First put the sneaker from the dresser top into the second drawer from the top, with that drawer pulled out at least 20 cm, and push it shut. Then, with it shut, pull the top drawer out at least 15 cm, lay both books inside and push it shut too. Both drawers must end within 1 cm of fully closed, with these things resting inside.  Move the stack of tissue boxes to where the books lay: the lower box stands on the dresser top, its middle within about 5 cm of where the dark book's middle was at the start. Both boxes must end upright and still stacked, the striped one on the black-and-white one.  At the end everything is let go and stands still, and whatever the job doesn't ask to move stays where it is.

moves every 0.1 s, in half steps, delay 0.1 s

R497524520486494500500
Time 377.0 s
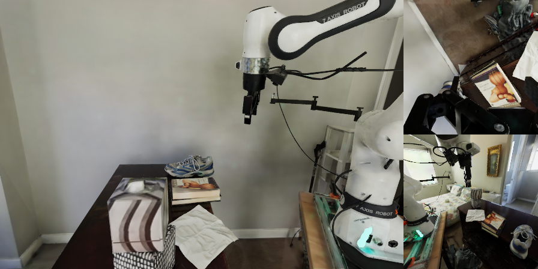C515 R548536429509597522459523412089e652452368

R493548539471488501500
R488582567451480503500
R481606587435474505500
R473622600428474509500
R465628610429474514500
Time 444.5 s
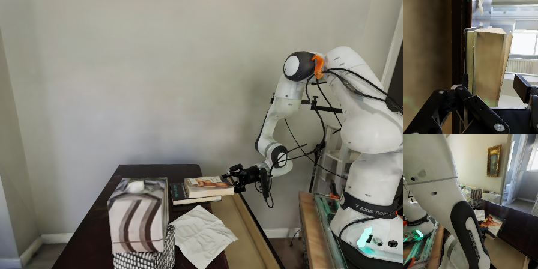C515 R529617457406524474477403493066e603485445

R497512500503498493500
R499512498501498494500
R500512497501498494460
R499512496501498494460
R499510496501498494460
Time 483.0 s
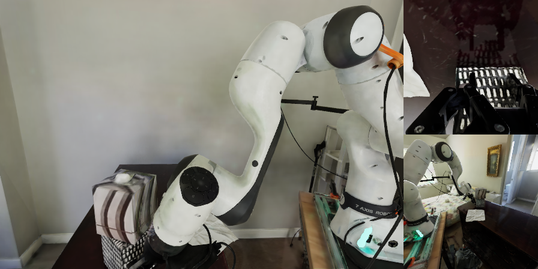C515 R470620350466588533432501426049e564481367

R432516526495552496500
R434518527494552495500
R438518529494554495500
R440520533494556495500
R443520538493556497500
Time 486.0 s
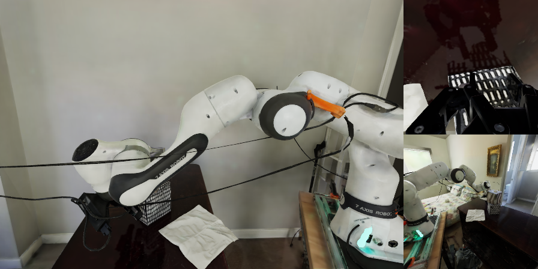C515 R446621403515587547422481560049e547518377

R520504503493500497500
R518504502493500497500
R518504502493500497500
R517506500495500496500
R512508496
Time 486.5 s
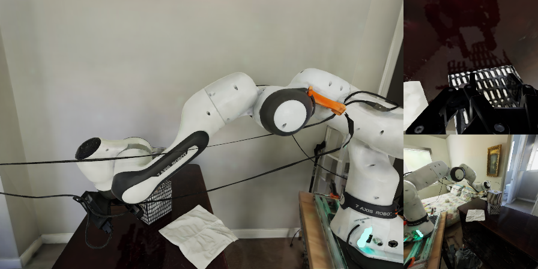C515 R447621403515587546422482560049e548516377

R508508494
R503506493
R498504494
R495502496
R494500499
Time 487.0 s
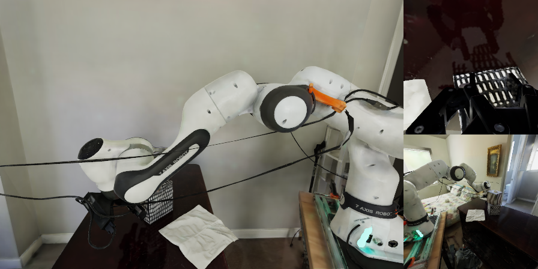C515 R449622403517588545422484560049e548514378

R494500499
R494500499
R494500499
R494500499
R494500499
R496500498
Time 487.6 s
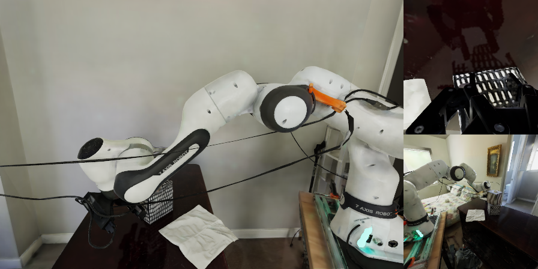C515 R449622403516588545422484560049e548514378

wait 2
R500504500
R500504500
R500504500
R506504513505504507500
R513504522509508513500
R520502535512514514500
R532496546512516511500
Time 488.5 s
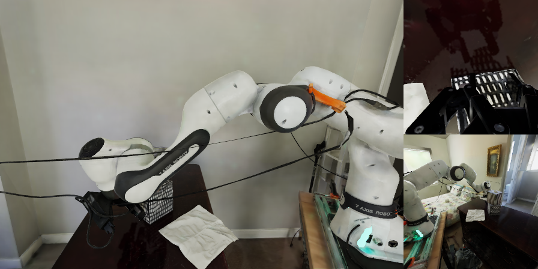C515 R448623404515588544423482562049e548514378

R544486555512516506500
R551482562511516505500e516438491
R559480566508514504500e519432492
R566482566507516503500
R573482561506514501500
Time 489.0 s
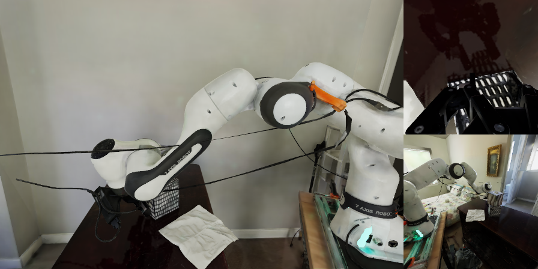C515 R452624412515587546429477567049e549511379

R576482556504512502500
R579482552503510500500
R581482553501510502500e527426486
R583482552501508502500e527426483
R583482552
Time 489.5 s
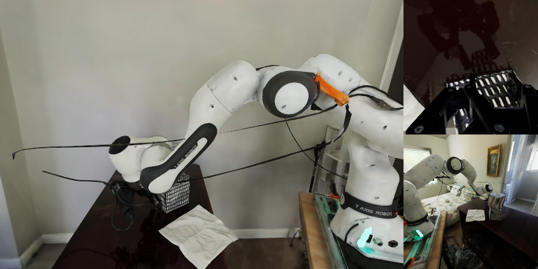C515 R461624424518587546434476571049e551503380

R584482546
R583482542
R579480539
R573480537e528444480
R566480532e524450475
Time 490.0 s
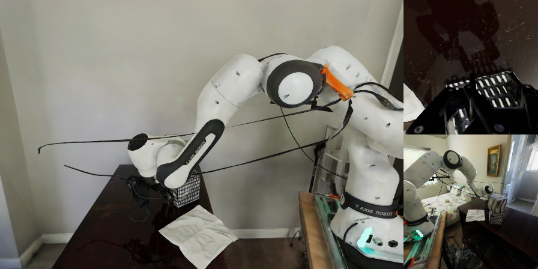C515 R472624433519587546436475572049e553497380

R560480526
R553482519
R548482515
R539482510
R531482505e516472484
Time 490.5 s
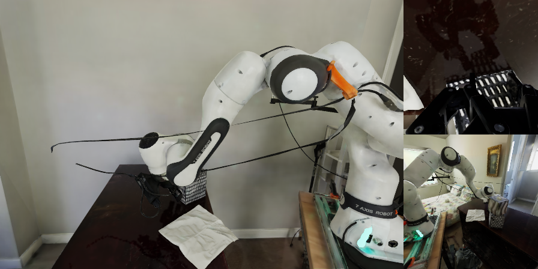C515 R478624439519586547435475572049e555494379

R524482500e515474482
R520482498
R519484496
R518484497
R516484498
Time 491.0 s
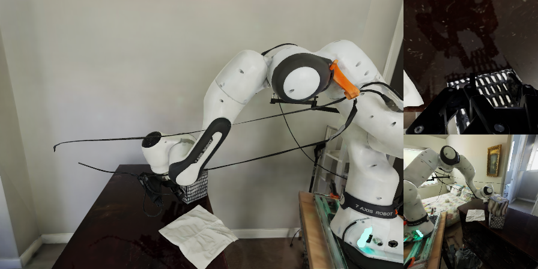C515 R480624439519586547435475572049e555493378

R513488498
R509492499
R504498499
hold
R498502501
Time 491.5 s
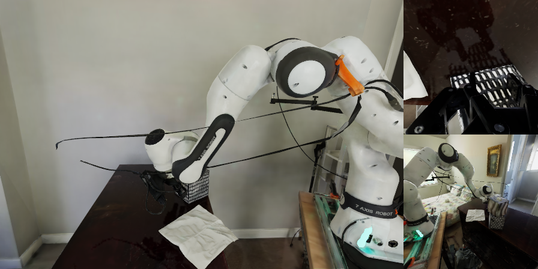C515 R482621439518587546435475572049e557490377

R496504501
R496504501
R496502501
R496502501
R496502501
R496502501
R496502501
R496502501
R496502501
R496502501
R496502501
R496502501
R496502501
R497502502
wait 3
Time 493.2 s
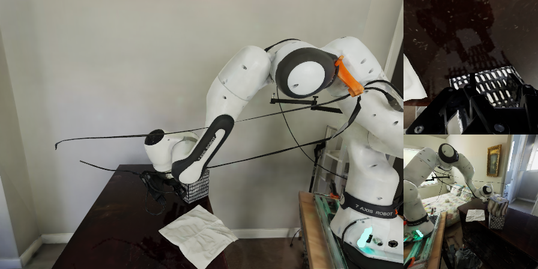C515 R482622439518587547435475572049e557490377

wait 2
R484494484
R467488467
R459476446500500500507
R459464428500500500507
R477444409500500500518
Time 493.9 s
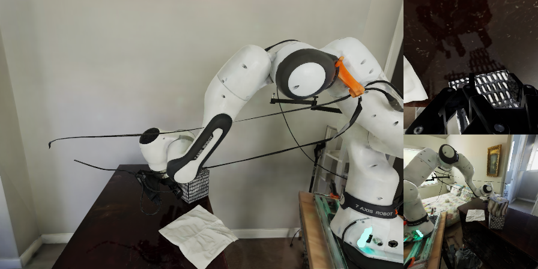C515 R477619435518586547435475571053e557490375

R494424399500502500513e532458445
R509408391500502500523e547440442
R519394391498504501514
R526404406498504501519
R532418424497504500512
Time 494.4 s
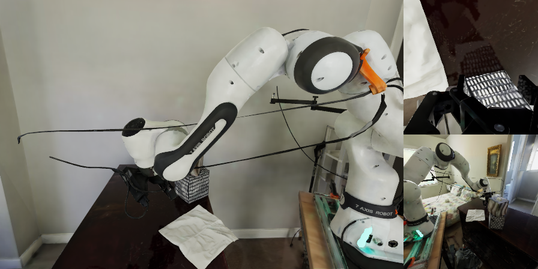C515 R473607417517586548433474570079e560486367

R533446457497504500505
R531470481e528468488
R528488498e519478492
R526494502
R520496498
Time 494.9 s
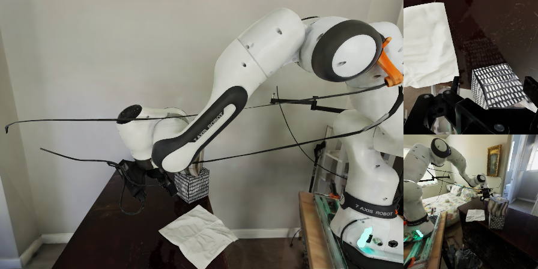C515 R474599409518586548434475571088e565481363

R517496496
R514494495
R508494494
R505494497
hold
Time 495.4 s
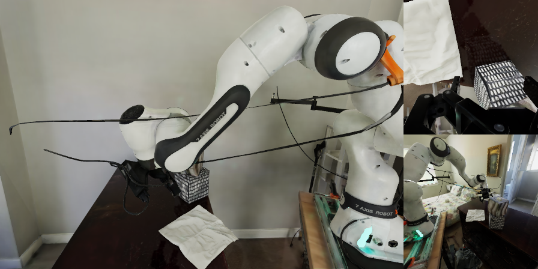C515 R477598409519586547434476571088e566480363

hold
R496502501
R496504501
R496502501
R496502501
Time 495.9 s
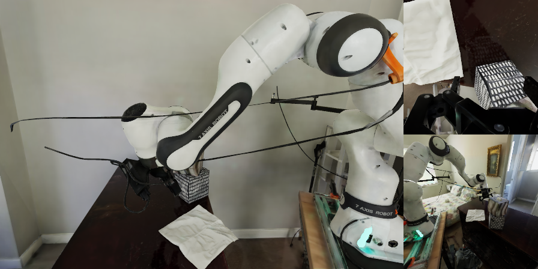C515 R477598409518587547434475571088e567479363

R497502500
R497502500
R496502501
R496502501
R496502501
R496502501
R496502501
R496502501
R496502501
R496502501
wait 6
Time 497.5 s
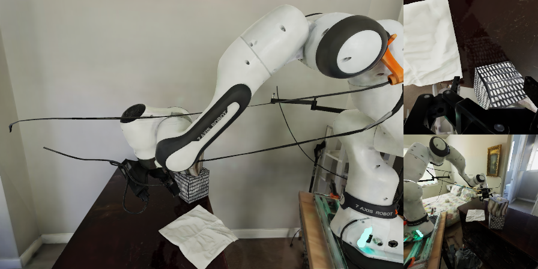C515 R476598409518586547434475571088e566479363

hold
hold
hold
hold
hold
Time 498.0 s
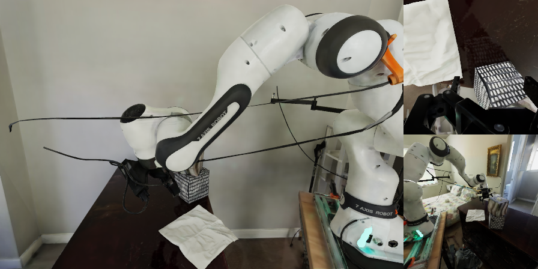C515 R476598409518586547434475571088e566479363

done
